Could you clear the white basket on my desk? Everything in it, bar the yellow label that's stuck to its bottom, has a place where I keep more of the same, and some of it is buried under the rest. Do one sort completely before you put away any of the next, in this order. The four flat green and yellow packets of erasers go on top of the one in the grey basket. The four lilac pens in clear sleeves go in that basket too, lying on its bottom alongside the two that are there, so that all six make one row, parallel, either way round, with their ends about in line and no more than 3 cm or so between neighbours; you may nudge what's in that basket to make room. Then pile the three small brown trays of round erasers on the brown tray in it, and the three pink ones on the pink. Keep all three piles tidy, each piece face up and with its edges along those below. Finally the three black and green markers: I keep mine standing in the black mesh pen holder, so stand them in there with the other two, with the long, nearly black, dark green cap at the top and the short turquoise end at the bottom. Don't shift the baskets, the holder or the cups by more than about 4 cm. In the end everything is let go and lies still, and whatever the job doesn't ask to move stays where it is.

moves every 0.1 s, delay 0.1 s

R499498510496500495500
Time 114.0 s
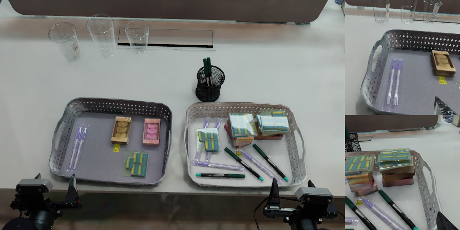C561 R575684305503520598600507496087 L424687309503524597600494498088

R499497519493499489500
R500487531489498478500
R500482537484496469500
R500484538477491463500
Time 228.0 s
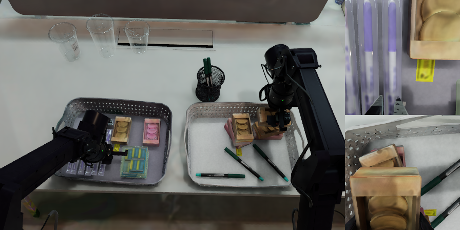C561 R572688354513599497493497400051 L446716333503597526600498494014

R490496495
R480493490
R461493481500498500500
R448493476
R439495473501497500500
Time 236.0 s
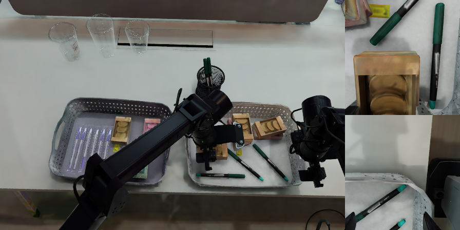C561 R586692320513599497501497400061 L527700333529596500501500400051

L494488499
L497497499
L499501499
L499502499
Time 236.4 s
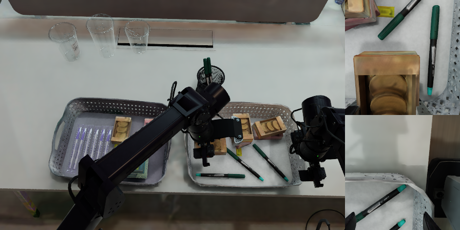C561 R586692320513599497501497400061 L525695333529596501501501400051

hold
hold
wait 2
R492497506500495500511 L494494499499496501500
R485495513499489501511 L487486500498490501500
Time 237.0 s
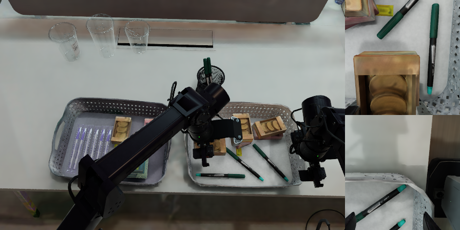C561 R586692320513599498501498400063 L525695333529596500501500400051

R477493520497477502507 L475480501497478503500
R472492523496468503500 L466478503497469504500
R469491524495459503500 L461483503497460505500
R470491523495454503500 L460486503498455505500
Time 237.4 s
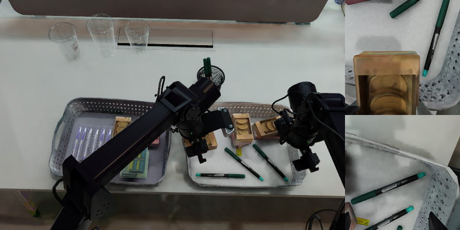C561 R578689329511599500532496405072 L515688333525597504528497404051

R471491522495451503500 L461489504499452503500
R471491522496450504500 L461491505501452502500
R471491522497450503500 L459491506502452500500
R470492523498450503500 L459492506503452500500
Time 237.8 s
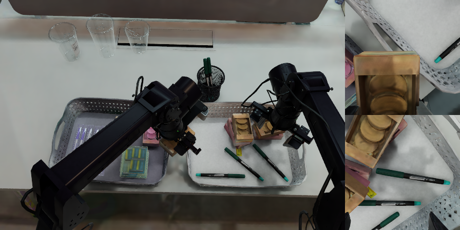C561 R567685340507600501580495440072 L500684333515598514575498434051

R470491523498455503500 L459492506504456499500
R470491522498460502500 L460492506505461499500
R475493516498471501500 L467493506504472499500
R480495511498480501500 L474495505504481500500
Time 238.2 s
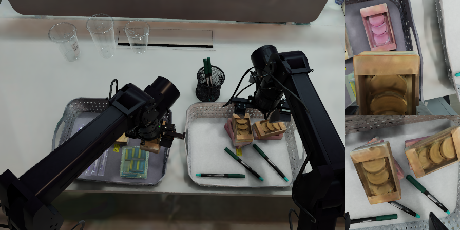C561 R556682350503600503599498489072 L485680334506597523598499479051

R490497504498490501500 L486499503503490500500
R497499498499496501500 L494500503502495501500
R499499497 L499500503
R499498499 L499500503
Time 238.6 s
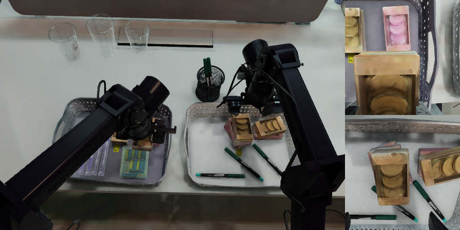C561 R552681352502600502600498502072 L480679334504597525600498491051

R498497500 L498500503
R498497500 L498501503
R499497500 L499502502
R499498499
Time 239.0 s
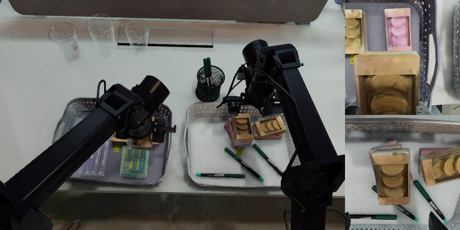C561 R552681352502600502600498503072 L480679335503596526600499492051

hold
hold
hold
hold
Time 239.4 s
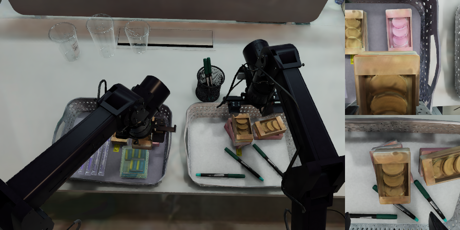C561 R552681352501600502600499503072 L480679335503596526600499492051

R500512500499499500500 L493506506
R500524500498498499500 L486512513
R500536502497497499500 L474523524
R500542503498496499500 L469530531
R501535503 L466537535
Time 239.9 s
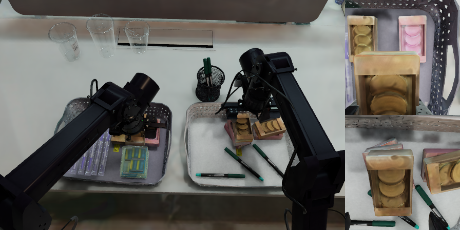C561 R552691352502600499600498505072 L472685341501597526600500494051

R501526503 L467539536500503498500
R501515503 L477537527501503498500
R501509502 L486534518501503498500
R501503502 L498526508501503498500
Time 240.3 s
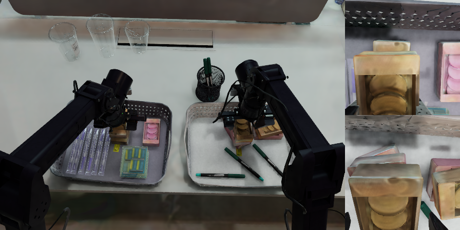C561 R552700352502600498600498507072 L459700352501597525600500495051

R501501501 L502520504501503498500
R502500501500500500494 L503513502
R502500500500500500494 L503509502
R501500500500500500487 L502505501
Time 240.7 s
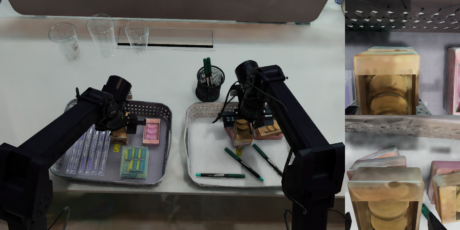C561 R552701352502600499600498507069 L459707353502597526600500493051

R501500500500500500487 L502503500
R501500500500500500487 L502502500500501499514
R501500500500500500487 L502501500500501499511
R500500500500500500487 L501501499500501499506
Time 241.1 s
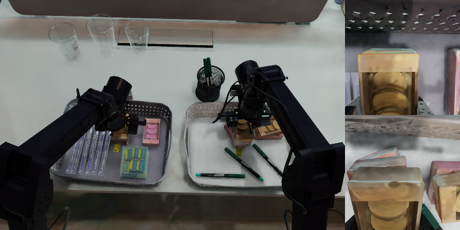C561 R552701352502600499600498507052 L459708354502596526600499493058

R500500500500500500487 L501501499
R500500500500500500494
R500500500500500500494
R500485500500500500494
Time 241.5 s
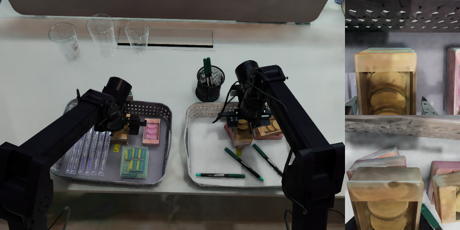C561 R552701352502600499600498507051 L459708353503596526600499492062

R500471500500500500504
R495467496
R491472489
R493485490
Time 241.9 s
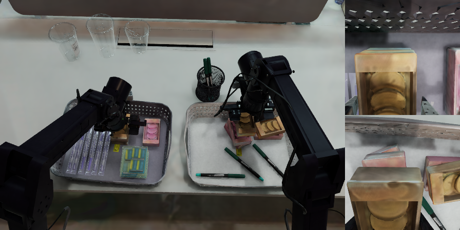C561 R551691352502600500600498508051 L459708353503596526600499492062

R496494494
R500500498
hold
hold
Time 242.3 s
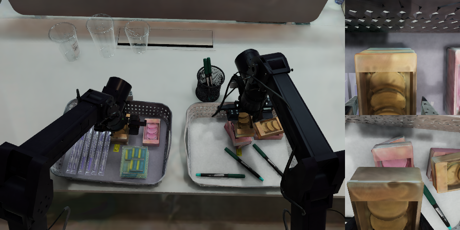C561 R550688351502600499600498508051 L459708353503596526600499492062

R493502494499508499500
R487504489499515500500
R479506485500529500500
R475507484501540500500
R474508483501549500500
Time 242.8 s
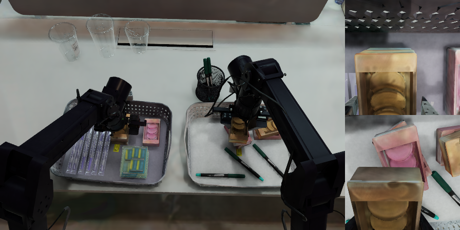C561 R545690345502600497599497484051 L459708353503596526600499492062

R474508484501553500500
R476510485502556500500
R476511485502556499500
R477515485501556499500
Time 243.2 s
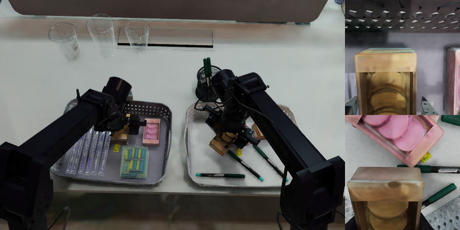C561 R535694338501600496569496428051 L459708353503596526600499492062

R478519486501555500500
R484525490501547500500
R488529495501539500500
R494527499501523500500
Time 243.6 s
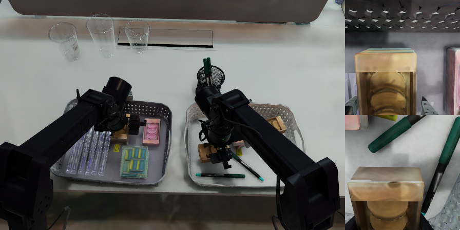C561 R528702332500600496515496401051 L459708353503596526600499492062

R497524501501510500500
R499519501
R500514501
R500509501
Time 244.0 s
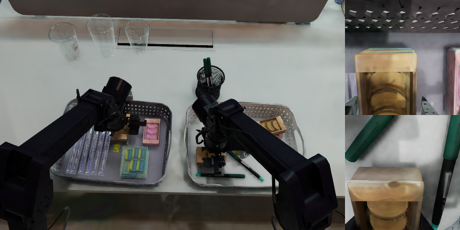C561 R527709332499600497501497400051 L459708353503596526600499492062

R500506500
R501504499499500499514
R501504499499500499511
R501504499499500499506
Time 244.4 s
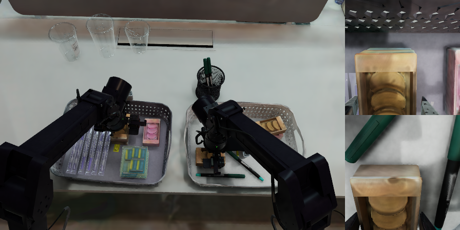C561 R527710332499600498501498400058 L459708353503596526600499492062

R501504499
R501503499
hold
hold
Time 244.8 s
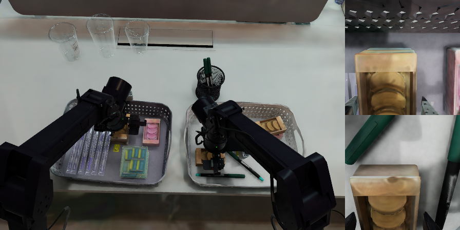C561 R527711332500600497501497400061 L459708353503596526600499492062

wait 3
R500488500 L500487500
R500477500 L500473500
R509466498 L511461495498509501500
R518461496 L520459490496518502500
R539469492 L538472481494529503500
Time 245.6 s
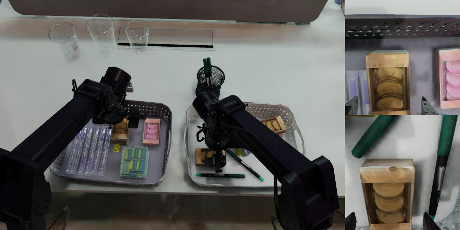C561 R529703332500600497500497400061 L461696354505596527599499486062

R555480488 L549486476493535504500
R566490485 L555500474493540503500
R566495485 L553505475494542502500
R560499488501497500500 L552505478496543501500
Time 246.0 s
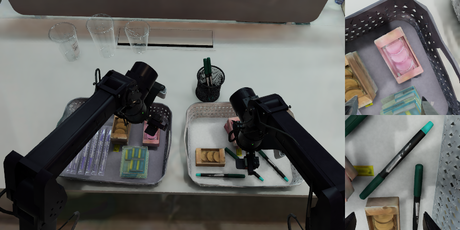C561 R550696327500600496498496400061 L481689347513598518583499444062

R555500490502497500500 L552505478497544500500
R540503493502497501500 L554505477498544499500
R528505496502497501500 L554505476499543498500
R512504500501497501500 L553508476499538498500
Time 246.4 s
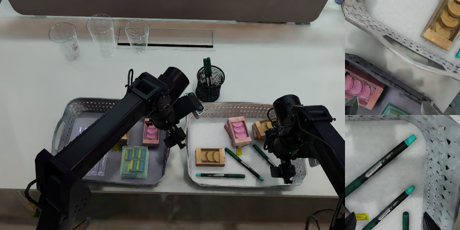C561 R570698323500600496498496400061 L501690340521597508542498409062

R503500501 L552511477499533497500
R498498502 L539516481499523498500
R498498502 L527518485499515499500
R498498502 L513512493499507500500
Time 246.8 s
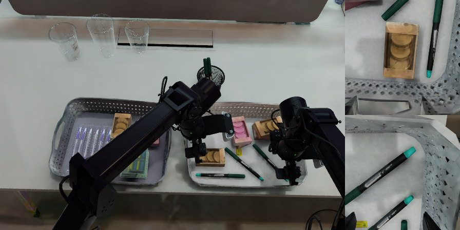C561 R572698322500600496499496400061 L519693333526597499505498400062

R498498502 L506506498499503499500
R499498501 L501503499
L501503499
L501502498
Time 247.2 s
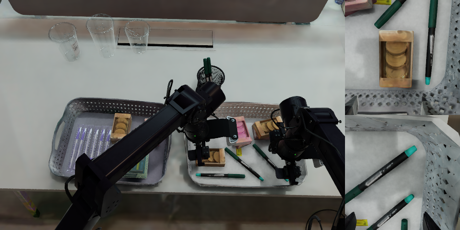C561 R572698322499600496500496400061 L521695332527596499501498400062

L501502497
L501502498
L501502498
hold
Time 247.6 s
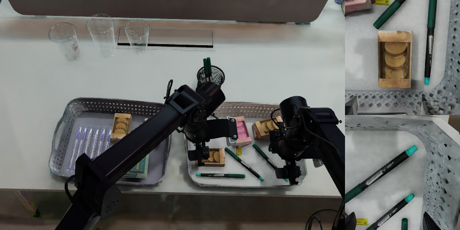C561 R572698323499600497500497400061 L521695332527596498501497400062

hold
hold
R500496511501498499511 L505512499
R500492523501496498511 L511522499
R500488539500491494507 L517534499500501500500
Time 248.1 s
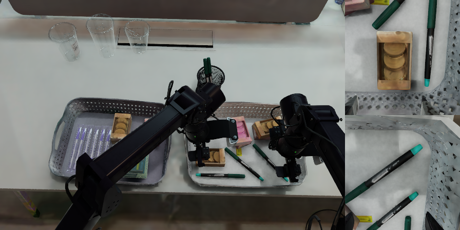C561 R572696326499600499502499400068 L522698332527596497501497400062

R502485547499487491500 L518540500
R502483550499485490500 L512533501
R503483547499485491500 L506524503
R503488534498489493500 L503512504
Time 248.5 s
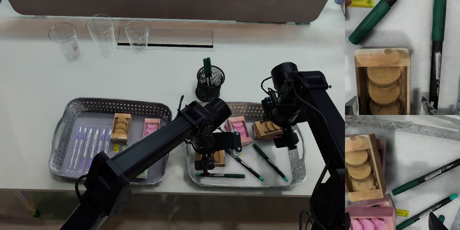C561 R571689346508600502517501401072 L527711331526596496499496400062

R504492523497493495500 L500511502
R503498509497497496500 L499509499
R503502501497499497500 L501502501
R502502498 L501499502501500500494
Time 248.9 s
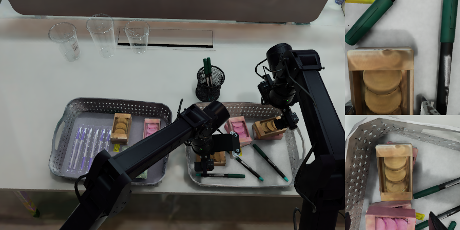C561 R571686355512599502525499403072 L527715331526596496499496400062

R502502499 L501499502501500500494
R502502499 L500499501501499500487
R502502499 L500500501501499500487
R502502499 L500499501501500500487
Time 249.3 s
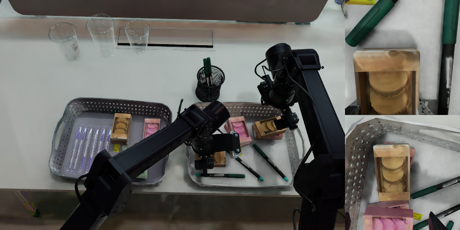C561 R571686355513599501525498403072 L527715331527596497499497400052

L500499501501500500487
L500499501501500500494
L500499501501500500494
L500499501500500500494
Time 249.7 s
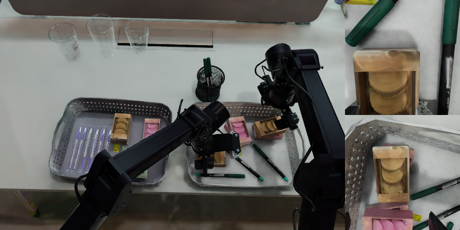C561 R571686355514599501525497403072 L527715331527596497499497400051

L500499501500500500504
hold
hold
L500489499
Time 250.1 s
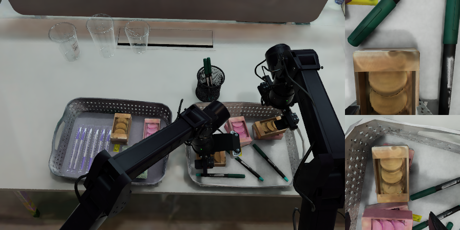C561 R571687355514599501525497403072 L527715332526596497499498400051

L500478499
L497465500501500499500
L493458500501500499500
L491461500501500498500
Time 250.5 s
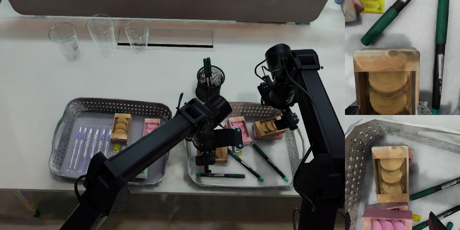C561 R571687355514599501525497403072 L527706332527596498499498400051

L491466502
L494482501
L497495499
L499501497
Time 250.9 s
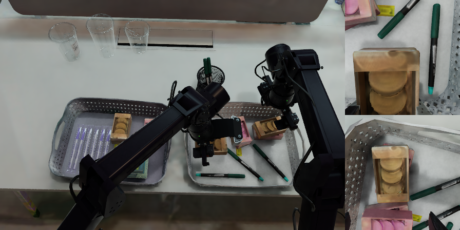C561 R571687355514599500525497403072 L525695333529596500500500400051

L500500498
hold
hold
L502499499
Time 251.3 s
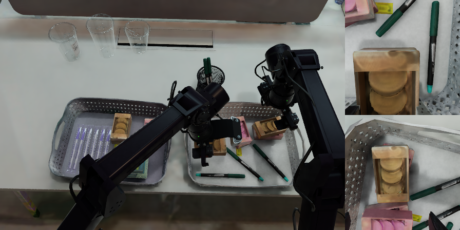C561 R571687355514599500525497403072 L524696333528596500500500400051

L501500499
hold
hold
L501498501
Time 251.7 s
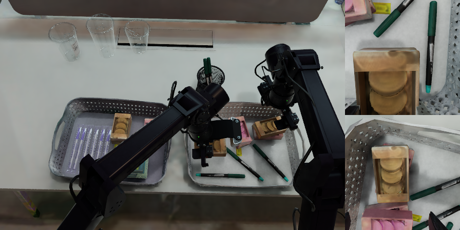C561 R571687355514599500525497403072 L524696332529596499500499400051

hold
hold
hold
hold
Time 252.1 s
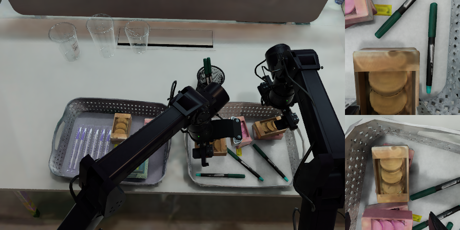C561 R571687355514599500525497403072 L525695333529596499500499400051

R503511502501499498500 L493492502501497500500
R506523503502498495500 L486483504501493499500
R508532505504497491500 L471472511501484500500
R508534508507496489500 L459467517501476501500
R504528509506497492500 L448475520499469504500
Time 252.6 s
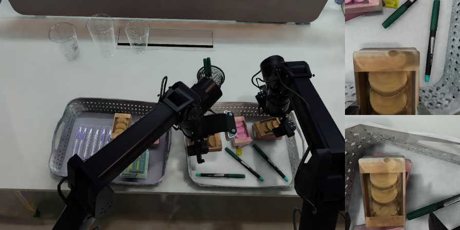C561 R574698354522598500527494404072 L518689334530595502511499401051

R501519508505499497500 L444484519497465505500
R500511506504500499500 L443494518497462505500
R500508503 L443498518497460504500
R500502504 L445498520500459503500
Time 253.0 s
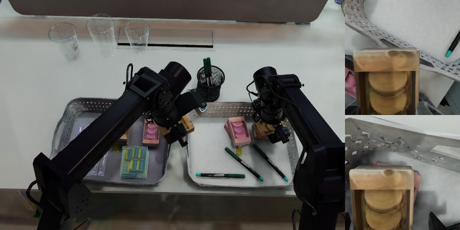C561 R575706355526596504529496404072 L498683341522597510551497414051

R499499503 L445498521501459502500
R499499502501500500494 L444499521502459501500
R500499502501500500494 L443500521503460500500
R500499502501500500487 L446510520504464500500
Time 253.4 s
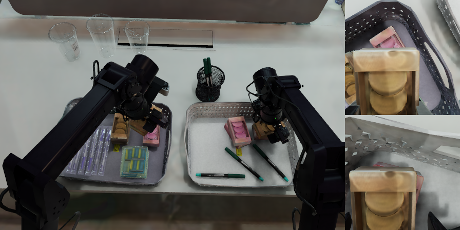C561 R575707355526596505529497404069 L477683347513598517586498450051

R499499502501500500487 L450519518505467500500
R500499502501500500487 L466531514504474500500
R500499501501500500487 L479537511504480500500
R500483500500500500487 L492531508503489500500
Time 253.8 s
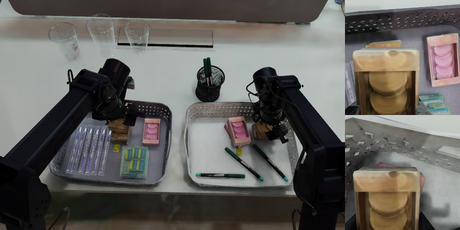C561 R574707355526596505529497404052 L461693352506597523599498484051

R499468500500500500487 L496523506503494500500
R494462497500500500494 L497515506503497501500
R489465492499500500494 L496512503501498502500
R492479493499500500494 L496506503
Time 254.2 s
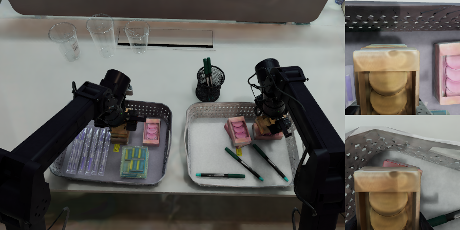C561 R573697356526596506530497405051 L460701353506597525599497490051

R497491495500501500504 L496505502
R501497498 L496503502501498502514
R501497499 L495503502501498502511
R501497499 L495503501500498502506
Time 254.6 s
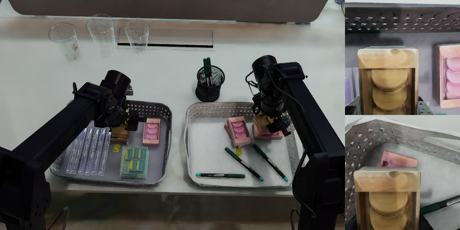C561 R571694354526596505530497405051 L460701353506596526599497490058

R501497499 L495502501
R501497500 L496502501
L498502500
hold
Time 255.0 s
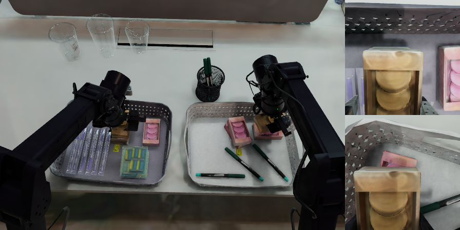C561 R571693354526596505530497405051 L459702353504597526600498492062

hold
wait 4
R488501494500501500500
R476501488500502500500
R456501479500506500500
